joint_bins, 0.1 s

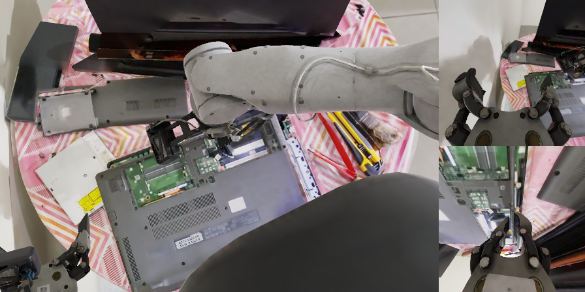R joints -11 -70 -10 -74 -23 -24 68, 416 -70 28, -3 3 -100, 100 -8 -3, 8. L joints 128 -66 -90 -135 73 8 -12, 351 241 201, 95 -14 -28, -15 -99 -1, 121. Camera 183 31 1008, 20 -9 -97, -42 -91 0

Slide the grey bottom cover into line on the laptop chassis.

129 129 128 127 128 127 128 0 128 128 128 128 128 128 128 255
